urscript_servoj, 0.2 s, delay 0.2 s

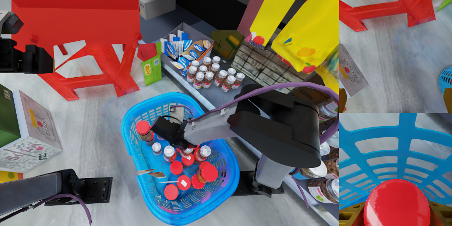R joints 61 114 49 -2 39 56, 266 -43 103, 70 -4 -71, -5 -100 1, 51. L joints 12 77 98 -83 6 11, 277 350 435, 47 0 -88, -2 -100 -1, 93. Camera -13 8 694, 49 -4 -87, -4 -100 2
servoj([1.0649, 1.9903, 0.8475, -0.0294, 0.6861, 0.9698]) # right
rq_move(115) # right
servoj([0.2017, 1.3451, 1.7100, -1.4508, 0.0965, 0.1973]) # left
rq_move(0) # left

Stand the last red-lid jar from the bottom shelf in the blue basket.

servoj([1.0641, 1.9903, 0.8440, -0.0225, 0.6750, 0.9650]) # right
rq_move(228) # right
